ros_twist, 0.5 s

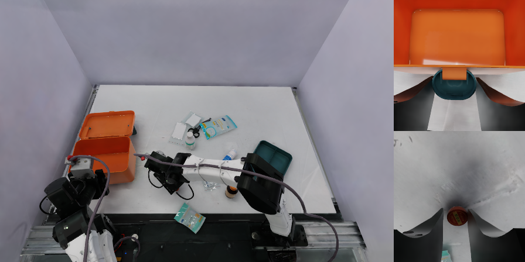R 186 84 24, 24 24 -94, 72 -69 1, 26. L 180 353 109, 86 8 -50, 10 -100 1, 49. Camera -96 9 839, 56 -2 -83, -2 -100 2

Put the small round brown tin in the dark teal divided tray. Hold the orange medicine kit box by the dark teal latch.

right_twist: {linear: {x: 0.025, y: -0.112, z: 0.039}, angular: {x: 0.00, y: 0.00, z: 0.03}}
right_gripper: {position: 0.000}
left_twist: {linear: {x: 0.000, y: 0.000, z: 0.000}, angular: {x: 0.00, y: 0.00, z: 0.00}}
left_gripper: {position: 0.005}
